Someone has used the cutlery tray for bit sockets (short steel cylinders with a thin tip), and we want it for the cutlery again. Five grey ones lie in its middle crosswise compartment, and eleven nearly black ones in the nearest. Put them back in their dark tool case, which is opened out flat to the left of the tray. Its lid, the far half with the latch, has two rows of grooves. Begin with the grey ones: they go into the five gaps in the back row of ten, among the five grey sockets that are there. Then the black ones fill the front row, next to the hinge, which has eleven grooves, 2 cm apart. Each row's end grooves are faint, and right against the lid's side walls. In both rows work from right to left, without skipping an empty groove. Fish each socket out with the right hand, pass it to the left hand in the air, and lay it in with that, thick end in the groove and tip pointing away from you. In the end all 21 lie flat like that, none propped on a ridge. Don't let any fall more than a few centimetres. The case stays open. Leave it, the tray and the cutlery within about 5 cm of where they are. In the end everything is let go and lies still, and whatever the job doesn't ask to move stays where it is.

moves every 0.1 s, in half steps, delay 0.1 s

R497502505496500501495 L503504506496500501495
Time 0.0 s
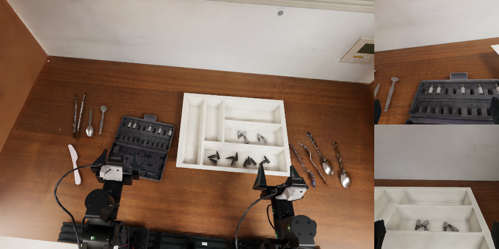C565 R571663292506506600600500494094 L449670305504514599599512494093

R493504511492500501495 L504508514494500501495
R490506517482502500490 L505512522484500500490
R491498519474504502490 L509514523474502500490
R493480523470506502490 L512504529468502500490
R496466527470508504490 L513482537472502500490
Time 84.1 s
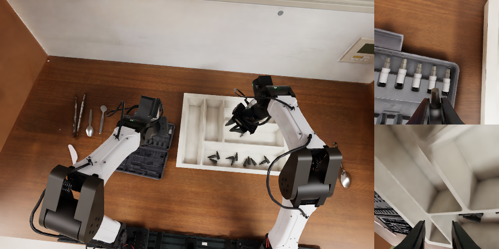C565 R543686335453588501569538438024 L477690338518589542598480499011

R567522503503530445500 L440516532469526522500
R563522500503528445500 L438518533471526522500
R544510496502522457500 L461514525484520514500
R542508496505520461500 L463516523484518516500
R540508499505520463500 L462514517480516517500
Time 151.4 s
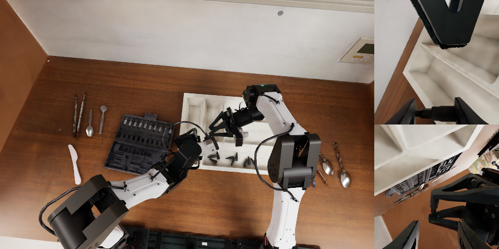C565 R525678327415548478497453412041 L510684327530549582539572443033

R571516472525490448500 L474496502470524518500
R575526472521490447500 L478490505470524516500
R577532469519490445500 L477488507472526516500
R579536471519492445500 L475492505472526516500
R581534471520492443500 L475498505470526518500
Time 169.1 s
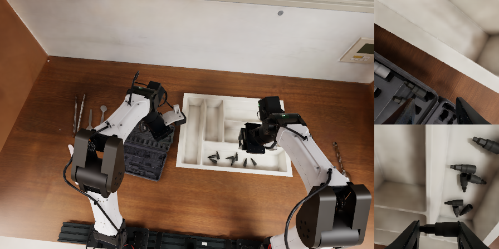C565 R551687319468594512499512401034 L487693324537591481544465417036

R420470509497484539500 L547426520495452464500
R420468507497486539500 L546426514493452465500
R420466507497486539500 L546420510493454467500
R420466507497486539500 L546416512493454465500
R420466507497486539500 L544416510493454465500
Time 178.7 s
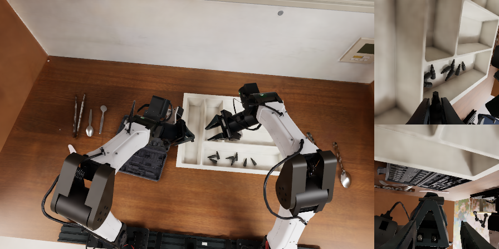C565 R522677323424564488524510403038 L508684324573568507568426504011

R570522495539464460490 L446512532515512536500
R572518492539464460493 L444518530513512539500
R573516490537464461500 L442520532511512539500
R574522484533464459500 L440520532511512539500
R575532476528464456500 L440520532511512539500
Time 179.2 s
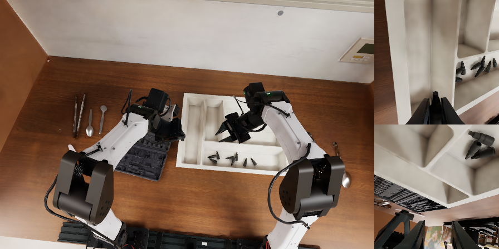C565 R531679320441580489546522414024 L499686325556583504583444497011

R577538473526464456500 L440520530510510541500
R577538473524464454500 L437520529508510541500
R578536477526464456500 L435522529508510541500
R576538480526464456500 L435522527508510541500
R576536478526466454500 L435524525506510542500
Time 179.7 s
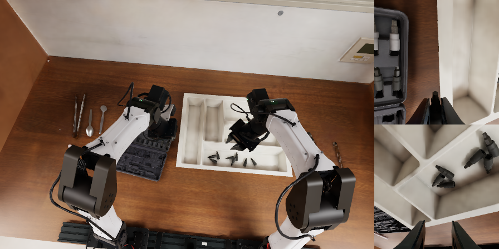C565 R542684315462592493568522430024 L490691326535594502593466489011

R576538478524466454500 L437524525506510542500
R575536476522466455500 L439524524504510542500
R571536476520466455500 L445522524503510538500
R565534477518468457500 L453518523504508532500
R552528483514476466500 L464510519503506524500
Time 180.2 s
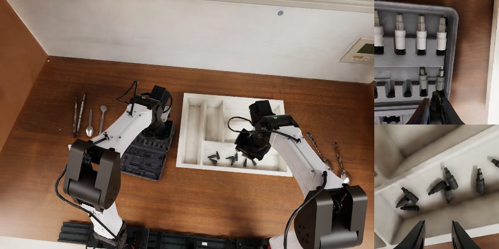C565 R552689311484599504584516448024 L480696328512599502598488483011

R545524486508482473500 L470510516502504518500
R539524489507486477500 L474514516500502514500
R535524489505488479500 L476516513500502512500
R533520487504490481500 L477516511499502510500
R529520490502492486500 L481514511499502508500
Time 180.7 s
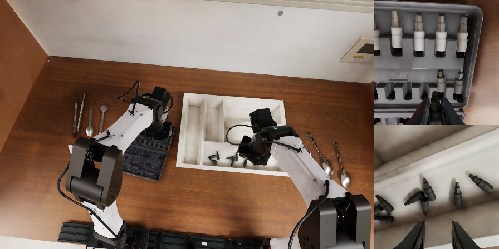C565 R557693308494599509590509457024 L477698328504600503598497481011

R527522492502494488500 L483516508499502506500
R525524493501496490500 L485520506
R523520493499498490500 L485520506
R524514495499500490500 L484520500497500505500
R522512495501500490500 L484518498495500505500
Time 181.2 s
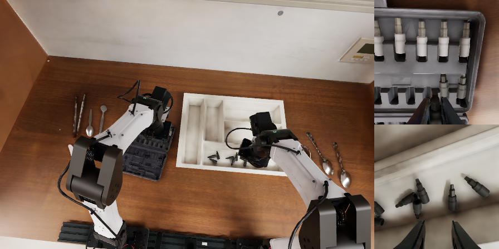C565 R558695308496599510591508460024 L476698330503600505598498480011

R522512495501500490500 L484516498495500505500
R522512495499500492500 L484516500495500505500
R520508497499500492500 L484516500495500505500
R516506498499500492500 L486512500
R510506497 L490504501
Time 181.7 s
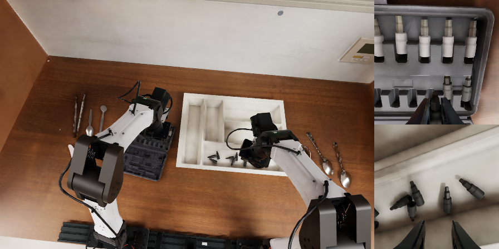C565 R560696307498599510591506460024 L475700329502600503598499480011

R506506497 L496500501
R502504500
hold
hold
hold
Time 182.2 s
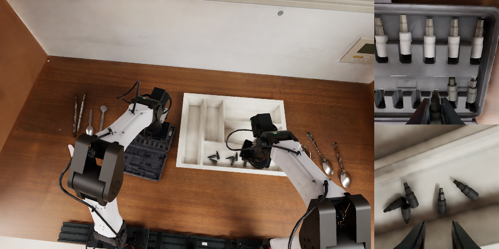C565 R561697307500599510592504460024 L474700330501600503598499479011

R500510500498498500500 L500502498
R500520500496496501500 L499506496498502500500
R502538498490492499500 L497512492494504501500
R503550495486488498500 L496516488492506501500
R503548494486488498500 L497516490494506501500
R501540494488492500500 L499512492496504501500
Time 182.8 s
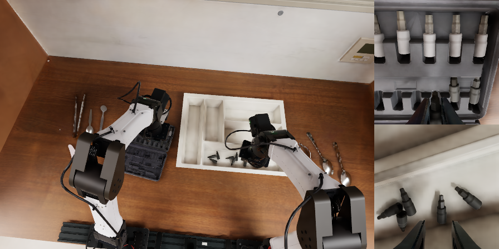C565 R561701308501600508593502464024 L474702329500600500597500478011

R499534496490496499500 L501512494
R499534496490498499500 L501514492496502501500
R499524496494498501500 L499512492
R500522498494498501500 L499512492
R499522496494500501500 L499512494496502501500
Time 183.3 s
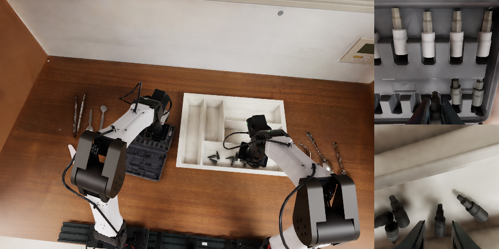C565 R561706308501600504594500466024 L474704328500600499597500476011

R499524494492500501500 L501512494
R499522494492500501500 L501512494
R499520494494500501500 L501510496
R499518496 L501508496
R499518496 L501510496498500500500
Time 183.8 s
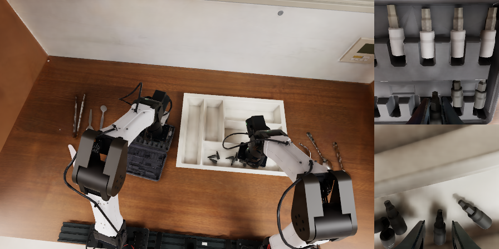C565 R561708308501600502594500467024 L474705328499600497597500476011

R499516492492500501500 L501510496
R499516492492500501500 L501508496
R499512492494500501500 L502504498
R499510494 L502504498
R499510494 L502504498
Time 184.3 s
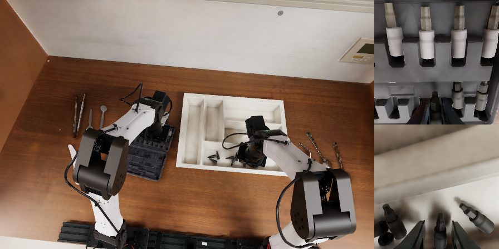C565 R561709308501600502594500467024 L474706328499600496597500476011

R499508494 L502504498
R499506496 L501504496
L499502496
hold
hold
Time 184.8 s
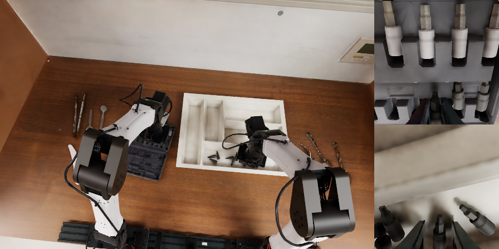C565 R562710308501600501594499467024 L473706328499600496597500476011

hold
R498502498498500500495 L502500500500500500514
R500502498498500500495
R500502500500500500490 L500500500500500500496
R502502500500500498490 L500500500500500500490
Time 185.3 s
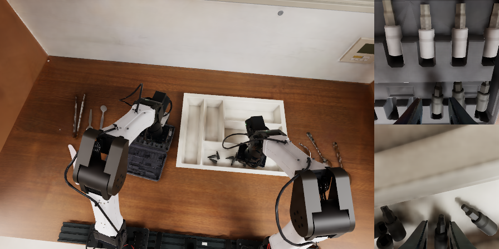C565 R561710308500600501594500467018 L473706328499600496597500476021

R502502500500500498492 L500500500500500500495
R504500499500500498494
R502500500500500498495
R502500500500500498495
R502500500500500498505
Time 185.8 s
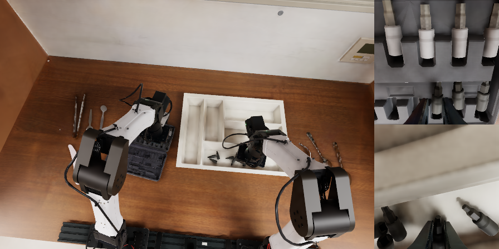C565 R561710308500600501594500467011 L473706328499600496597500476014

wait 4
R503492504504500497500 L503488504504500497500
R501484508506500499500 L503476508506500497500
R501460510512500500500 L507454509513504494500
R502438514518500500500 L512432513519508489500
R498410516527500502500 L520424511524518485540
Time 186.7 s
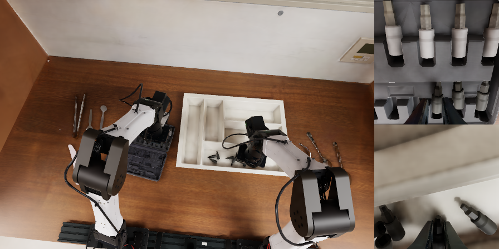C565 R562709307501600500594499467011 L473705328499600497597500475014

R493386519533500506500 L526426511528526480540
R490404517529500506500 L523446503522524481534
R473422524523494517500 L528454496519530479516
R453434529516488526500 L536452497523536477508
R432432537515482536500 L542446496527542474500
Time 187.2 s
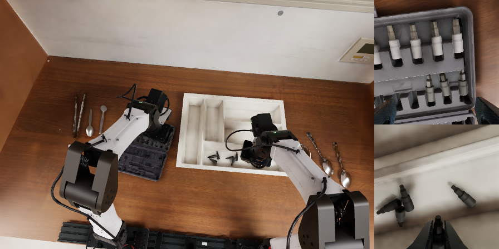C565 R562697307501600509594502467011 L476697329509599510593495463068

R421430545518476544500 L544442496529544474500
R415436544517474548500 L548442494528546472500
R412444536513472551500 L549446491528546472500
R410448534511472551500 L551446491528546472500
R408448533511470553500 L551446489528548472500
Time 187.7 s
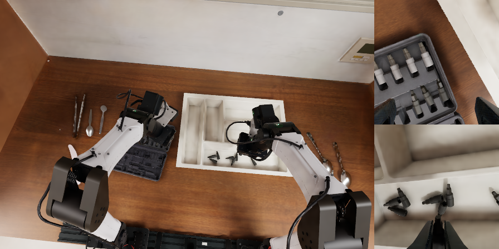C565 R552691313479597512595523478011 L483691329528593523580491441068

R408444535511470553500 L553446489528548472500
R408444533511470553500 L553446487528548472500
R406442533512472555500 L553446487528548472500
R405440529512470555500 L553446487530548472500
R403438527512470555500 L555446487530548470500
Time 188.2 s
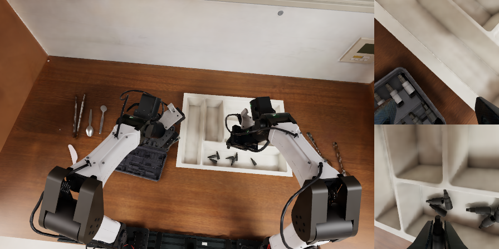C565 R540688319455589508588546491011 L491686329547584527560492420068

R401438526513470555500 L552446485530548470500
R400438524513470555500 L554444483530548470500
R404438523513470553500 L552446481530548470500
R424442518514476545500 L540452482523536477500
R431442513512478541500 L538456483521534477500
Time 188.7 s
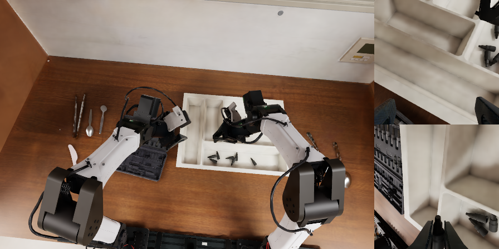C565 R527686324434575501575566503011 L500681329566571525537499407068

R435444513511480539500 L539460487521532479500
R439446512513482535500 L535464487520530481500
R445450508510484531500 L530472484514526484500
R449448509512488529500 L530478486512524484500
R451450511512488527500 L528482486510522486500
